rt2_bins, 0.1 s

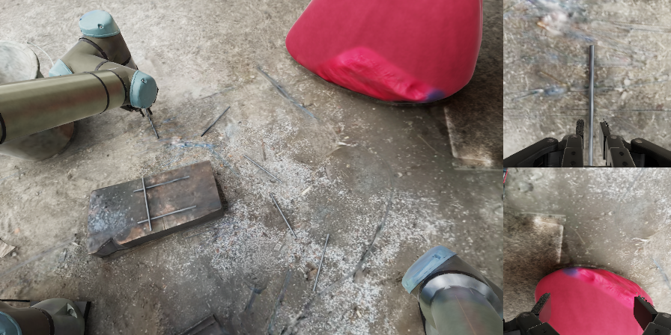R 378 -530 432, 48 1 -88, -4 100 0, 88. L 627 351 30, -4 0 -100, -47 88 1, 19. Camera 80 3 771, 42 0 -91, 0 -100 0

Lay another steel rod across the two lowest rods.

0 128 128 128 128 128 128 0 127 128 125 128 128 128 199
